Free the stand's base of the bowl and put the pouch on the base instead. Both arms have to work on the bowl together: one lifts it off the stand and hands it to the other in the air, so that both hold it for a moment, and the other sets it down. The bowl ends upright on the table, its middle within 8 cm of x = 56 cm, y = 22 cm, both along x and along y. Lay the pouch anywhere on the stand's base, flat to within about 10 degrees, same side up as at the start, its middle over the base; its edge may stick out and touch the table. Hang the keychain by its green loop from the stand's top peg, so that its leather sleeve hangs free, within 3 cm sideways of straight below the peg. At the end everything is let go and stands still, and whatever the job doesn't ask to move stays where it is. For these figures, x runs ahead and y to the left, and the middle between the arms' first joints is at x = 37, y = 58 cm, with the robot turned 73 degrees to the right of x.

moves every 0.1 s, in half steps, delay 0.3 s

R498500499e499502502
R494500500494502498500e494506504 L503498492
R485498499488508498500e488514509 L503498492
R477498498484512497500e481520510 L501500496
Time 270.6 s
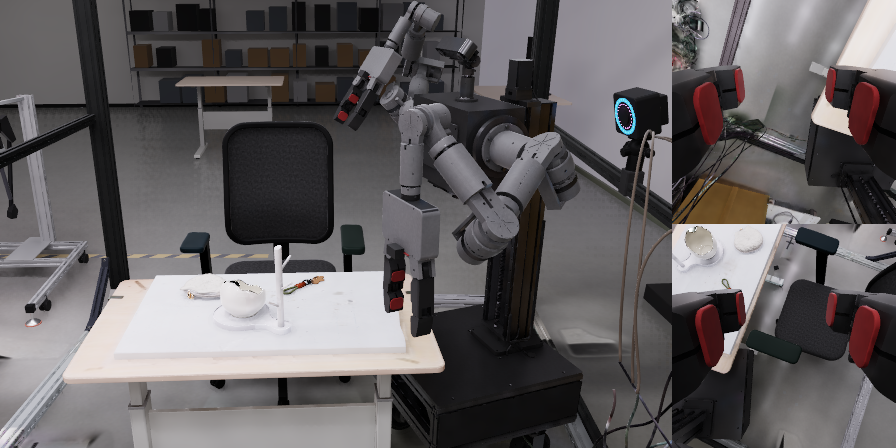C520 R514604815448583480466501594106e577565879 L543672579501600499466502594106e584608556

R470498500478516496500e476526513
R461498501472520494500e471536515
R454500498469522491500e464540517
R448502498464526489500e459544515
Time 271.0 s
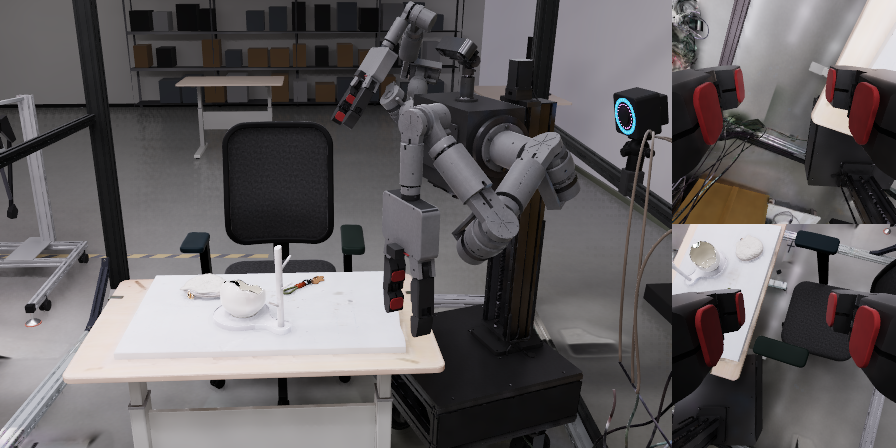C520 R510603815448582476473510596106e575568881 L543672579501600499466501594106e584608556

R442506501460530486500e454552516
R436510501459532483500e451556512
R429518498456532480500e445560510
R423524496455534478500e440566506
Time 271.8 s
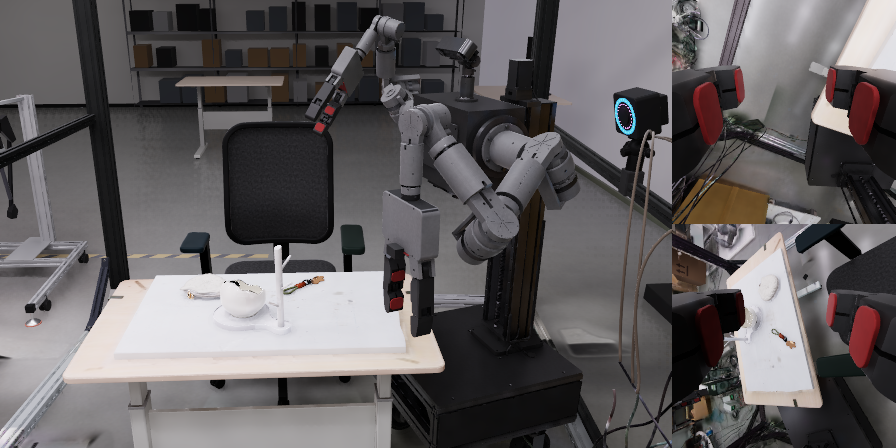C520 R485607815449574455523562575106e556589885 L543672579501600499466501594106e584608556

R416572468460540458500e426570469
R418580456463540455500e422570462
R424594445466538452500e425570454
R428592434470536453500e424564445
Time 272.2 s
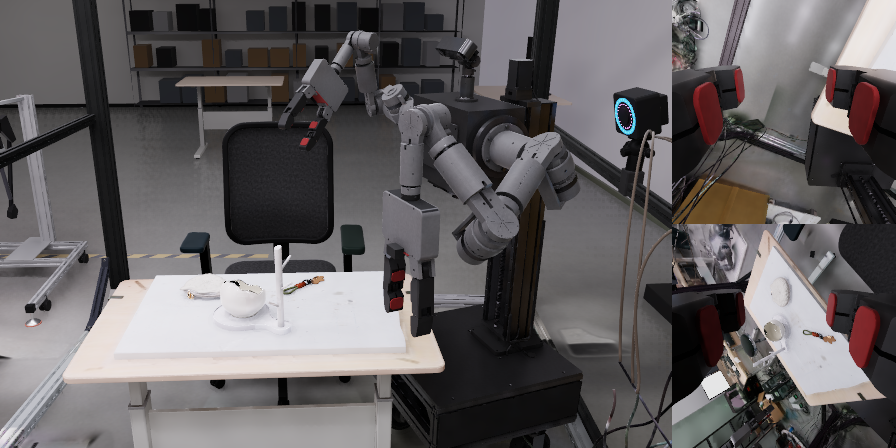C520 R466618810454570446559570540106e541603882 L543672579501600499466501594106e584608556

R434598423474536453500e427564436
R444606412479536452500e430560428
R451602406484536454500e434554423
R460604403488534455500e438548417
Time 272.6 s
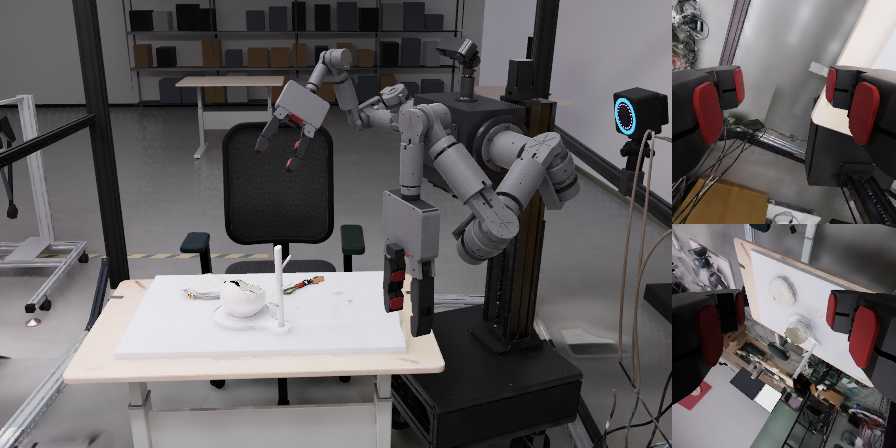C520 R450636799461571441587550503106e526617872 L543672579501600499466501594106e584608556

R470600394492532457500e441544409
R477598390497532461500e446538407
R484590388501532466500e452532402
R493582389504532470500e459528401
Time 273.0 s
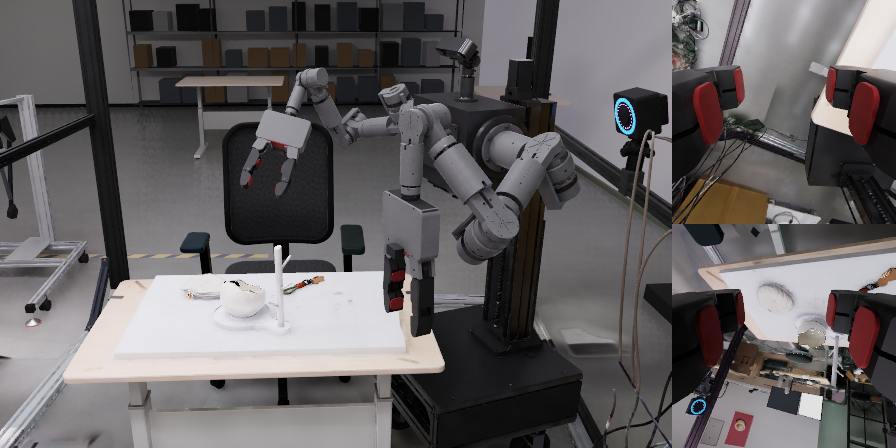C520 R440658780470576442595517474106e512628856 L543672579501600499466501594106e584608556

R496572390507530475500e463520400
R500564394507528479500e470516400
R503554397507528486500e478514401
R504544404510526491500e485510405
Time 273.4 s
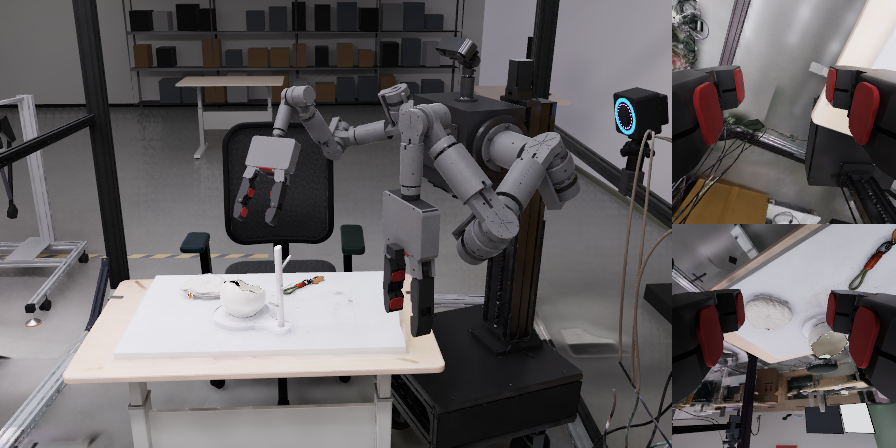C520 R436676757476583450587495450106e503634836 L543672579501600499466501594106e584608556

R504534404508524494500e487504404
R505522408507524498500e494502411
R504514417508522503500e498498416
R505506419504520506500e502498422
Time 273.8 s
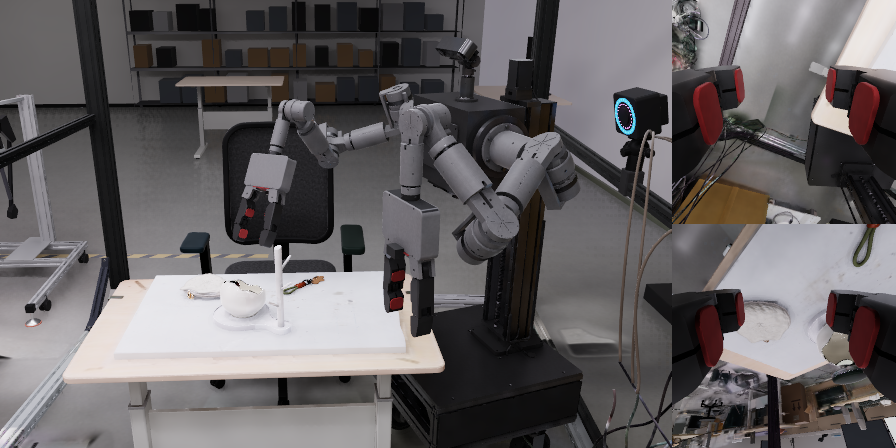C520 R435687737475588460573490433106e498636816 L543672579501600499466501594106e584608556

R506500424504520508500e506498428
R507492426503518510500e508494431
R508484431500514511500e509494438
R507482439498512512500e512496447
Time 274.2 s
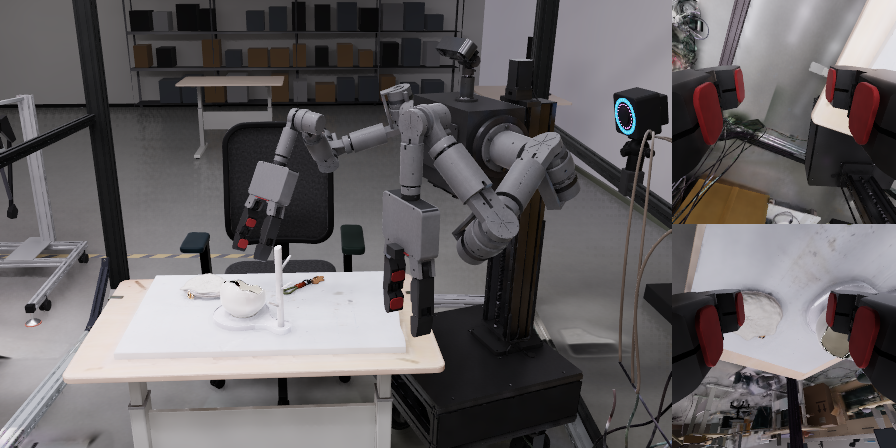C520 R436689720467589468561495421106e497636799 L543672579501600499466501594106e584608556

R507482445498512512500e512496453
R507482451499510510500e511494457
R507482456497506508500e510494465
R510486467498504506500e509496476
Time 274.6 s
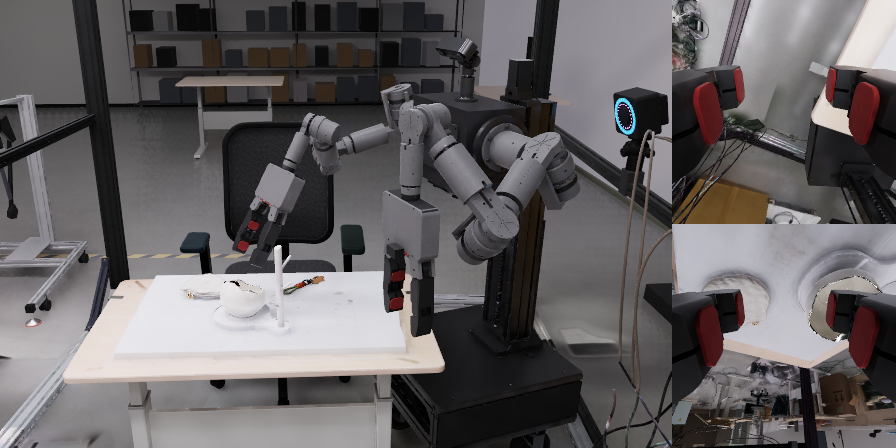C520 R436686707456586473551499414106e499634787 L543672579501600499466501594106e584608556

R509490476498502506500e507498481
R505496485e503500491
R504500495e502500494
R504502499
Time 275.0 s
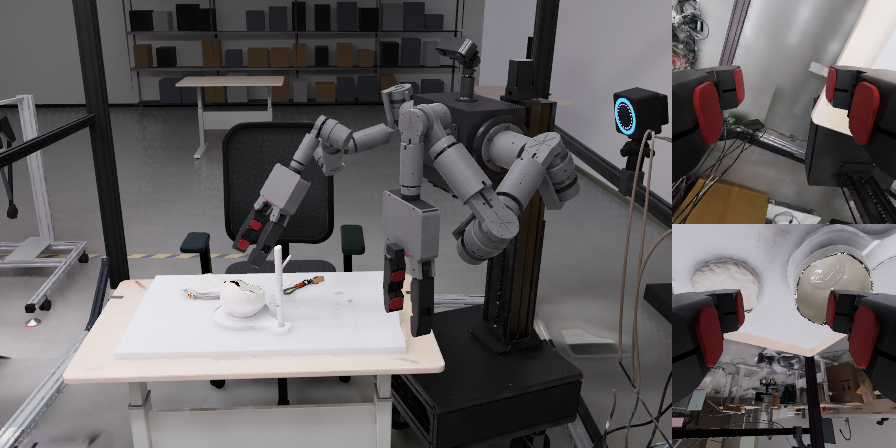C520 R437682699449582473546500411106e501633780 L543672579501600499466501594106e584608556

R504502499
R505502498
R505502498
hold
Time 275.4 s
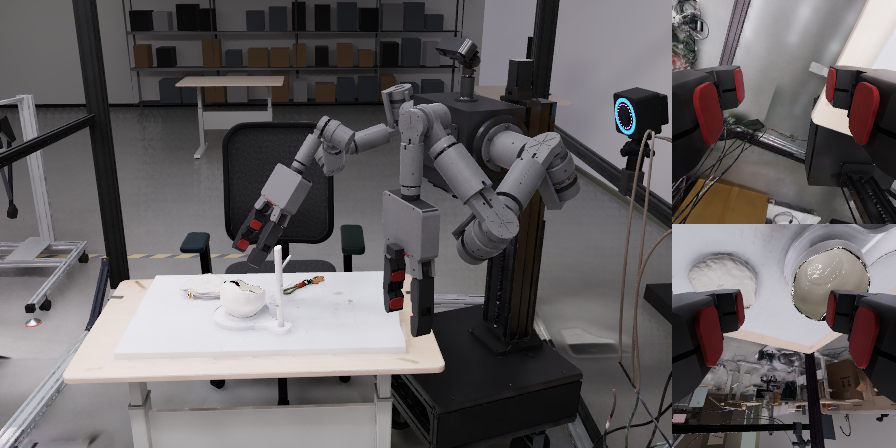C520 R437681698448581473546500411106e501633779 L543672579501600499466501594106e584608556

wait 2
R486544486500500500485
R470588472500500500485
R470594472500500500496
R474580472500498500486e526528492
R478556479500498500491e521520488
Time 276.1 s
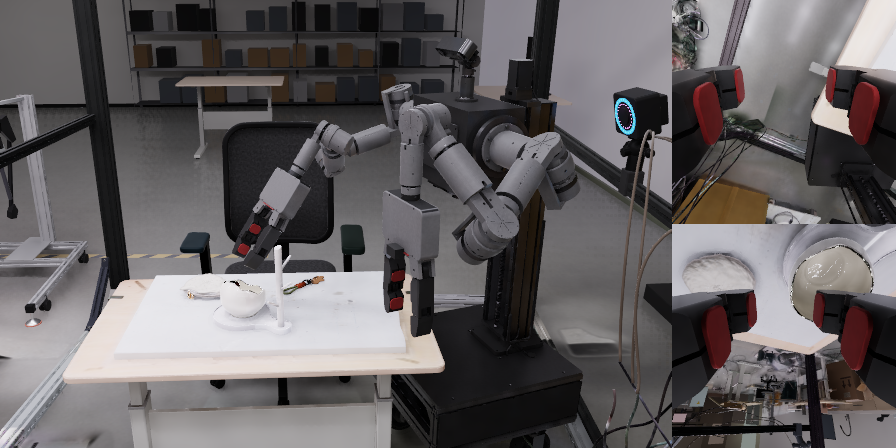C520 R435687696448581473546500411087e502635779 L543672579501600499466501594106e584608556

R483536488500500500505
R484532490500500500495
R484532490500500500489
R491518495500500500460
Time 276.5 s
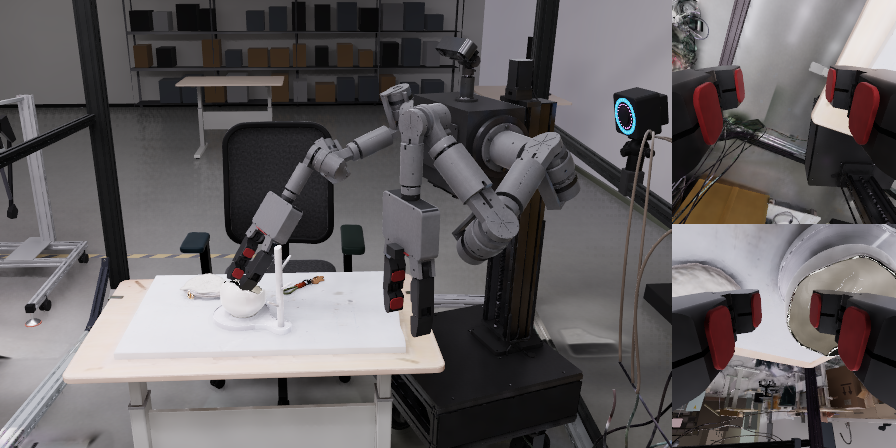C520 R430703691449582473546500411072e506640779 L543672579501600499466501594106e584608556

R499502497500500500460
R501500498500500500495
hold
hold
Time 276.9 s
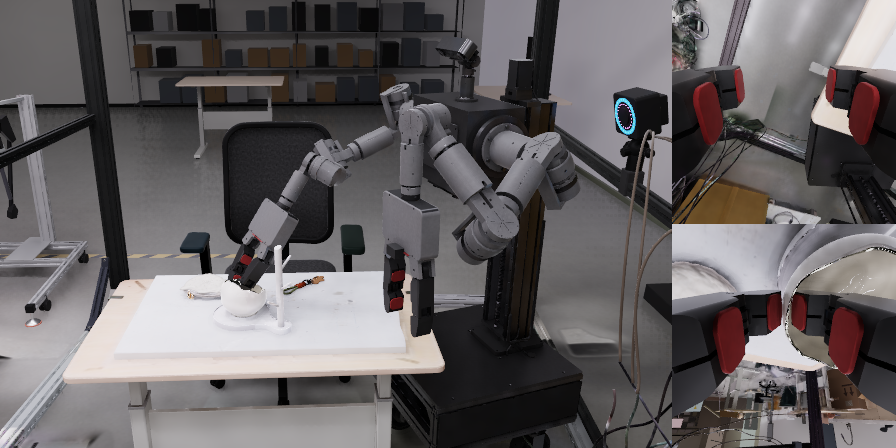C520 R427707690449582474546500411010e507641778 L543672579501600499466501594106e584608556

hold
hold
hold
hold
